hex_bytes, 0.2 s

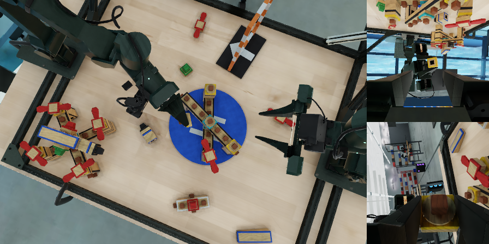R -5 550 88, 63 22 -74, -11 97 20, 31. L 171 533 73, -91 38 19, -19 5 -98, 49. Camera 766, -1 99 15, 100 1 0

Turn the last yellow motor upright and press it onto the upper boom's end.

75C8C57C175C7AF493C0299B79E6B19148DA8EC62E
